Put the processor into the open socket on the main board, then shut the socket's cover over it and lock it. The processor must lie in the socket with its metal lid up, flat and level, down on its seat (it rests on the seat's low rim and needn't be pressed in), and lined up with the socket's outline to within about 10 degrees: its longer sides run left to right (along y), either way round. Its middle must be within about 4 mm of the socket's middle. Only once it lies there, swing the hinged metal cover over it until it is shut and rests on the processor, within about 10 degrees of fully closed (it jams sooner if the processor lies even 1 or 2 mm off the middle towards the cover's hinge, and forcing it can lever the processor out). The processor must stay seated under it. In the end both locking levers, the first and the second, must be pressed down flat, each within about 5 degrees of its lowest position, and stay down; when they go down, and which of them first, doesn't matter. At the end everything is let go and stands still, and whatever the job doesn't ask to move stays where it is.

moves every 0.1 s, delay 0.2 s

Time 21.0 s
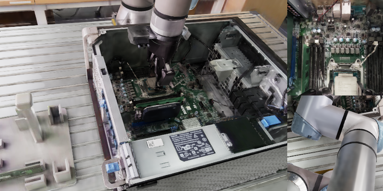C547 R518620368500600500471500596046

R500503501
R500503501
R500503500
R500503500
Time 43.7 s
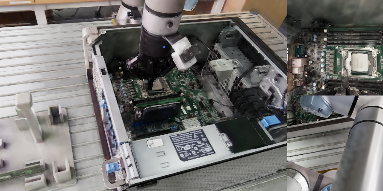C547 R512609356500600500596500529020

R503484499500500500540
R504484499500500500540
R504484499500500500536
R503487499500500500524
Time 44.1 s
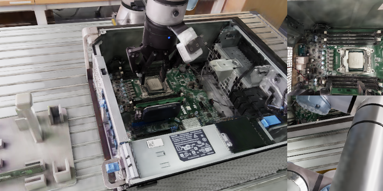C547 R514603355500600500596500529069

R503487499500500500512
R503486499
R504483499
R503484499
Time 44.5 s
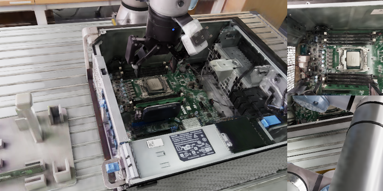C547 R515599355500600500596500529087

R504484499
R504484499
R504483499
R503487499
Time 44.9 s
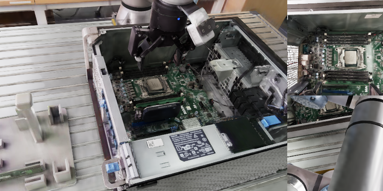C547 R516593355500600500596500529087

R501493499
R500498500
hold
hold
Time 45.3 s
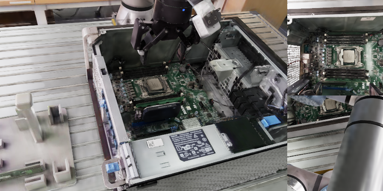C547 R517590355500600500596500529087

hold
hold
hold
hold
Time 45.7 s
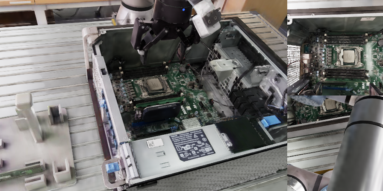C547 R517590355500600500596500529087

hold
hold
hold
hold
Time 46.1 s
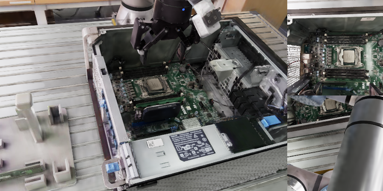C547 R517590355500600500596500529087

hold
hold
hold
hold
